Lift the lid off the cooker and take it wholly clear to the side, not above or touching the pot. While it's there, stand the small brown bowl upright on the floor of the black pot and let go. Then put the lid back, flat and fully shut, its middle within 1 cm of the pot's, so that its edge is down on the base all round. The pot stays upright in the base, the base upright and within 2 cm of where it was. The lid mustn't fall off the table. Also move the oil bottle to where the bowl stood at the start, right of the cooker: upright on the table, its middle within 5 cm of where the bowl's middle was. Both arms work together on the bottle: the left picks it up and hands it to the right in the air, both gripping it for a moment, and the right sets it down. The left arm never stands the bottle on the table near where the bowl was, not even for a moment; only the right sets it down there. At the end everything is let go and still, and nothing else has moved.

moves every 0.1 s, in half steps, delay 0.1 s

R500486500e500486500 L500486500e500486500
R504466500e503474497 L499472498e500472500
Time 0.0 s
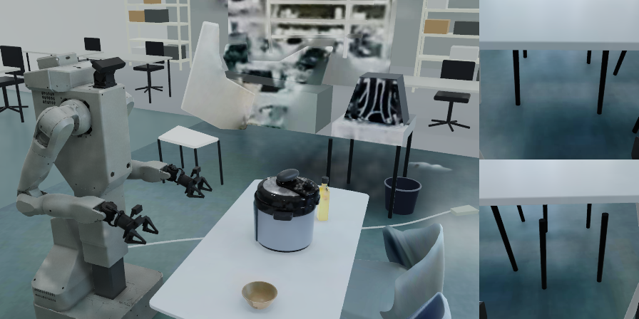C520 R411735668587536466463502407089e267724735 L461738783586537465462501407089e312725837 E500533

R504452500e503462497 L499460498e500462500
R504450500e501458497 L500456500e500456500
R504450500e502456499 L500456500e500456500
R503450501e502456499 L500456500e500456500
R503450501e501456497 L500458500e501456502
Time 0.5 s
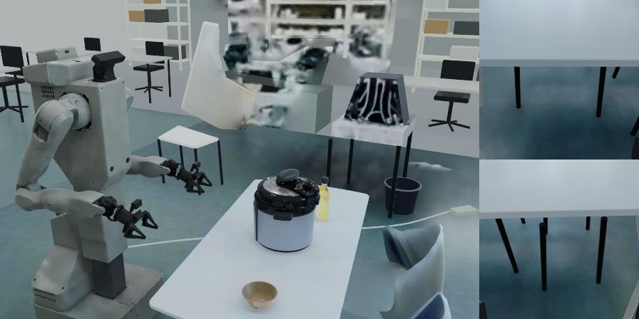C520 R411729668587536466463502407089e267717735 L461730783586537465462501407089e312718837 E500533

R502450499e501456497 L500456500e501456502
R504448498e501456497 L500456500e500456500
R504448500e504458498 L500456500e500456500
R504448498e501458497 L500458500e500456500
R502450499e501456497 L500458500e500456500
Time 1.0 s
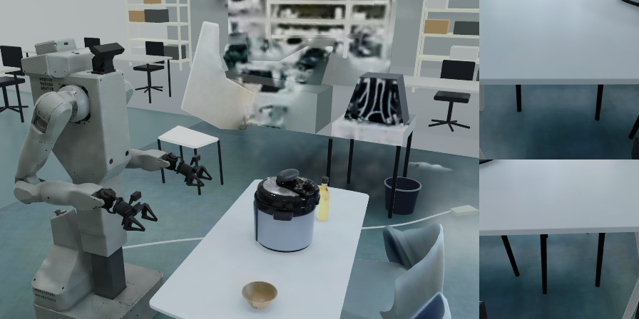C520 R411720668587536466463502407089e267708735 L461721783586536465462501407089e312709837 E500533

R503450501e501456497 L500456500e502456499
R504450500e502456499 L500456500e502456499
R504448500e504456498 L500458500e500456500
R504448500e501456497 L500458500e500456500
R503450501e501456497 L500458500e501456502
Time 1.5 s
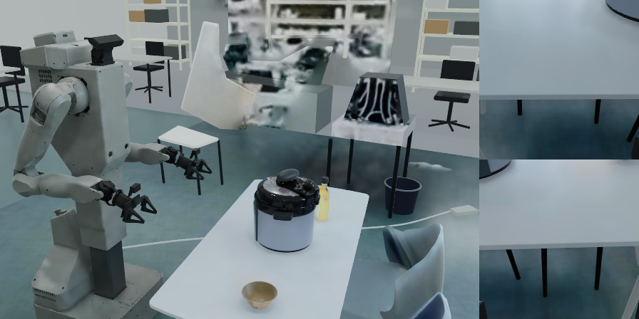C520 R411711668587536466463502407089e267700735 L461713783586536465462501407089e312700837 E500533

R503450501e502456499 L500456500e503456501
R504450500e502456499 L500456500e500456500
R504448498e503458497 L500456500e500456500
R504448498e501456497 L500456500e500456500
R503450501e501456497 L500456500e500456500
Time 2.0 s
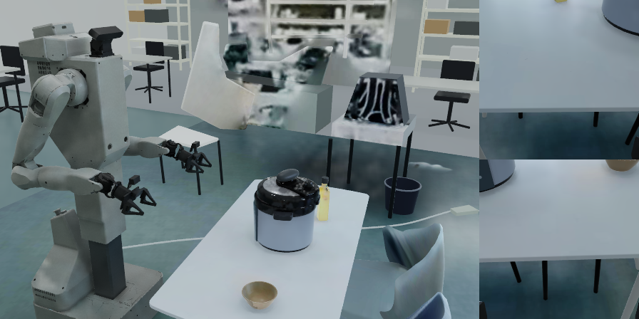C520 R411701668587536466463502407089e267690735 L461703783586536465462501407089e312691837 E500533

R503450501e501456497 L500456500e502456499
R504450500e502458499 L500456500e500456500
R504458498e504468498 L502468499e502466499
R504472500e501480497 L500480500e500480500
R502484499e501490497 L500492500e500490500
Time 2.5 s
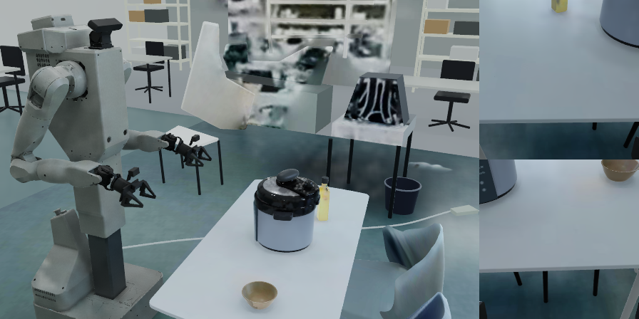C520 R411694668587536466463502407089e267683735 L461696783586536465462501407089e312684837 E500533

R503492501e502494499 Le500492500
R503492501e502494499 Le500494500
R504492498e501494497 Le500494500
R504492498
R502492499
R500496500
R500496500
R500496500
R500496500
R500496500
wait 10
B505499499
B510498499
B515497499
B518497500
B519496500
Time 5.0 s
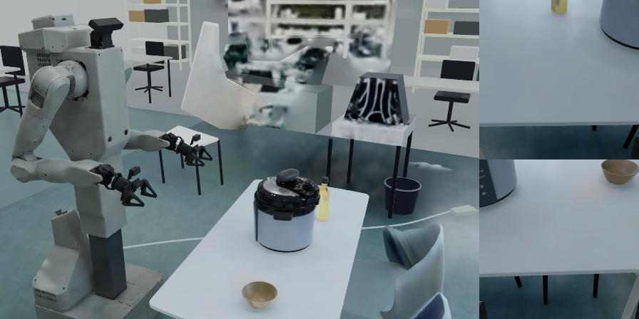C520 R413694667587536466463502407089e268683734 L463696782586536465462501407089e313684836 E500533

B519496500
B519496500
B519496500
B519496500
B519496500
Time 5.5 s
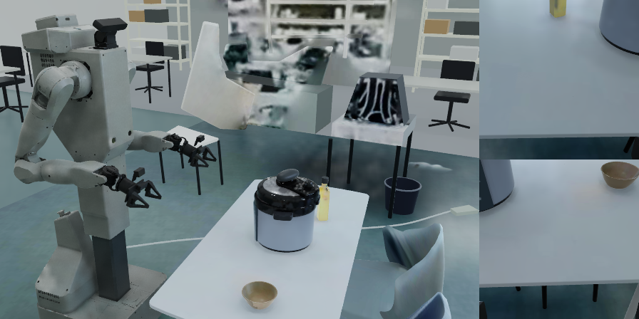C520 R418694664587536466463502407089e274683730 L468696778586536465462501407089e319684833 E500533

B520496500
B520496500
B520496500
B519496500
B519496500
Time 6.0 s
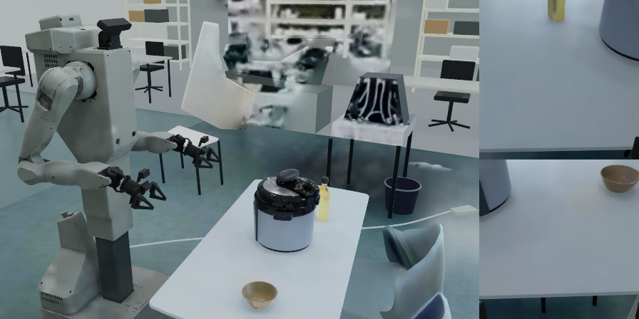C520 R423694661587536466463502407089e279683727 L473696775586536465462501407089e324684830 E500533

B519496500
B519496500
B520496500
B520496500
B520496500
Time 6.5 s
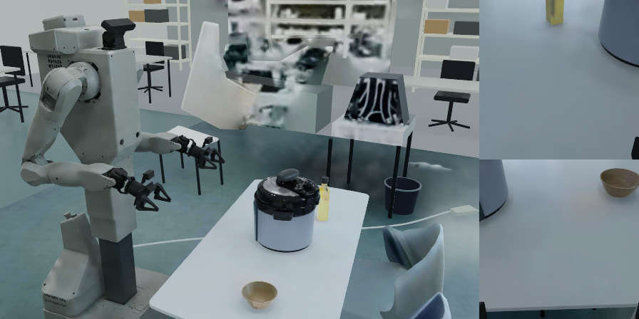C520 R428694658587536466463502407089e284683724 L478696772586536465462501407089e329684826 E500533

B519496500
B519496500
B519496500
B519496500
B519496500
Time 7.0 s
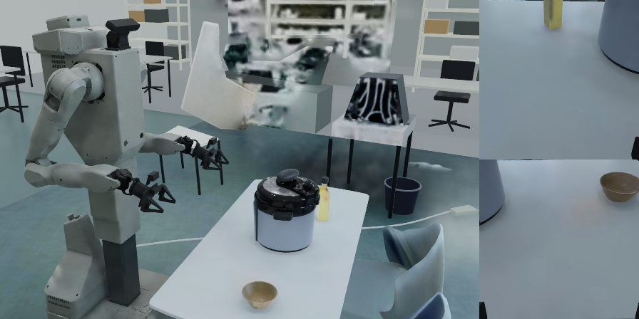C520 R433694654587536466463502407089e289683720 L483696768586536465462501407089e334684823 E500533

B519496500
B519496500
B519496500
B520496500
B520496500
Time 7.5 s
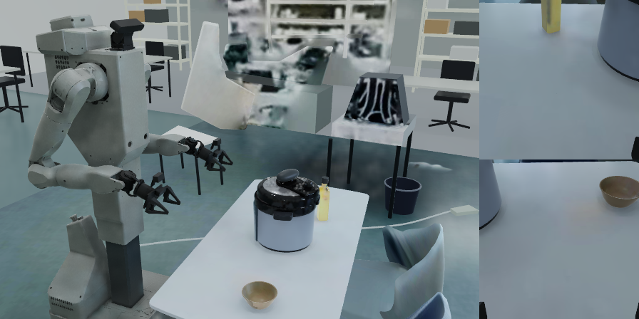C520 R438694651587536466463502407089e294683717 L489696765586536465462501407089e339684820 E500533

B520496500
B519496500
B519496500
B519496500
B519496500
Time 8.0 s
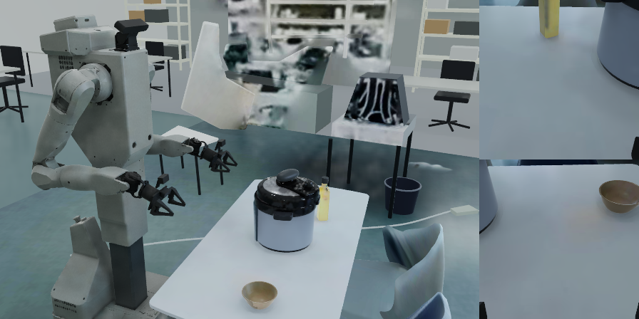C520 R444694648587536466463502407089e299683714 L494696762586536465462501407089e344684816 E500533

B519496500
B519496500
B520496500
B520496500
B520496500
